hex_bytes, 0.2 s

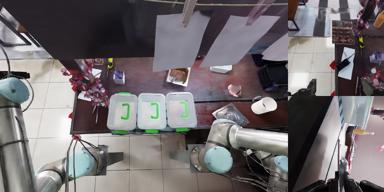R 622 1005 156, -41 27 87, -27 -95 17, 11. L -545 571 305, 0 89 46, 100 -1 3, 88. Camera 1094, 0 94 35, 100 0 0

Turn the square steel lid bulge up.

8237817F377D7B6870FFF800800800800800800000
